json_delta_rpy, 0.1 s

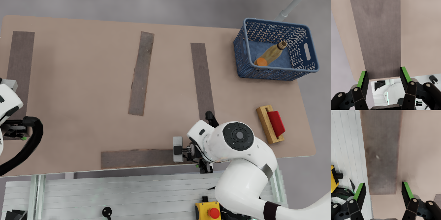R 260 -94 12, 1 -6 -100, 100 2 1, 72. L 313 489 103, 0 0 -100, 2 -100 0, 64. Camera 146 208 857, 31 -21 -93, -5 -98 20

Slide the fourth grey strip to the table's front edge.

{"right": {"position": {"x": 0.4, "y": -0.1, "z": 1.6}, "grip": 0.84}, "left": {"grip": 0.28}}
